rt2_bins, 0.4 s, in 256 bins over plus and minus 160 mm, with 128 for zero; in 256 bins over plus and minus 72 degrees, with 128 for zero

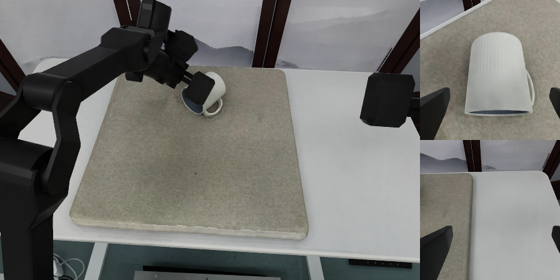R 354 -249 327, 79 -1 -62, -1 -100 1, 86. L 554 100 143, 52 -40 -75, -59 -80 2, 86. Camera 51 16 609, 58 4 -81, 9 -100 1

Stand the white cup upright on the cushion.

0 128 128 128 128 128 128 0 142 116 92 126 126 128 0
